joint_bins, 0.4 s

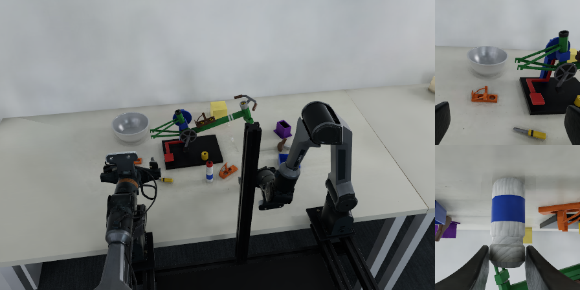R joints 88 105 -21 -86 60 -12, 199 -115 71, 87 0 -50, 0 100 1, 30. L joints -7 0 0 -2 20 -1, 176 274 191, 96 -10 -28, -9 -99 5, 99. Camera -688 184 1000, 74 -13 -66, -16 -99 2

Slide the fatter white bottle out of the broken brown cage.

128 128 128 128 128 129 0 128 128 128 128 128 128 255
